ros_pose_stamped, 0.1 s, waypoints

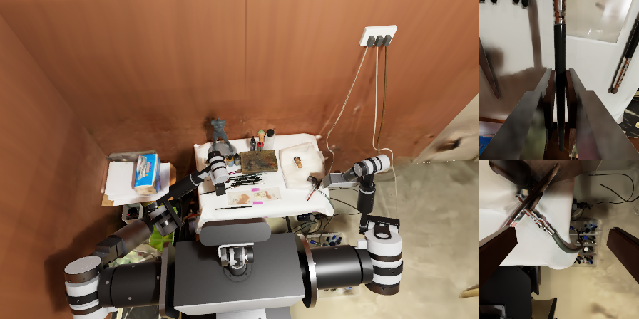R 408 -473 87, 25 3 -97, -2 -100 -4, 74. L 454 58 59, 1 1 -100, -99 -15 -1, 8. Camera -163 -2 1285, 53 -4 -84, -8 -100 -1
right_pose: {position: {x: 0.4081, y: -0.4732, z: 0.0868}, orientation: {x: -0.992, y: 0.011, z: -0.126, w: 0.017}}
right_gripper: {position: 0.0740}
left_pose: {position: {x: 0.4537, y: 0.0575, z: 0.0590}, orientation: {x: -0.758, y: 0.652, z: -0.001, w: 0.005}}
left_gripper: {position: 0.0080}

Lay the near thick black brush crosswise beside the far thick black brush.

left_pose: {position: {x: 0.4520, y: 0.0376, z: 0.0590}, orientation: {x: -0.894, y: 0.447, z: 0.000, w: 0.000}}
left_gripper: {position: 0.0050}
